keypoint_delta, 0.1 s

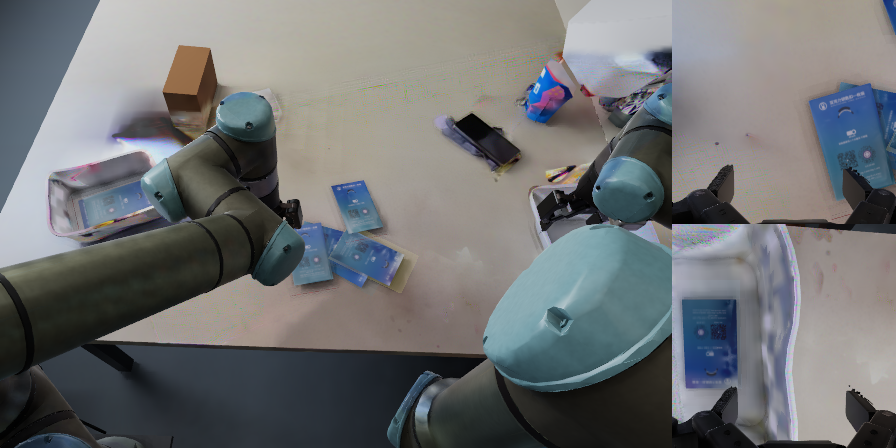R 474 710 429, 0 100 0, -100 0 -4, 87. L -94 762 428, 1 100 0, 100 -1 -8, 87. Camera 858, 5 86 51, 100 -6 0

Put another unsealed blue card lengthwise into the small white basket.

R500500500504500500495500500 L569509478503500523495500476
